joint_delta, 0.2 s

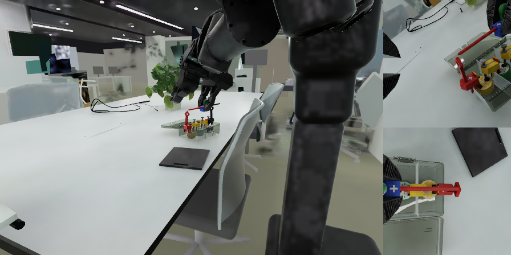R joints -122 -38 136 -121 -97 25 0, 401 -42 121, 17 48 -86, 94 -33 0, 20. L joints -53 81 -69 -140 -42 11 -36, 445 150 192, 68 -43 -60, -18 69 -70, 21. Camera 89 833 297, 38 -89 -28, -92 -39 -1

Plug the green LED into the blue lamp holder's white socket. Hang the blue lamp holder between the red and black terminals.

R510502503506508494501488 L500500500500500500500501
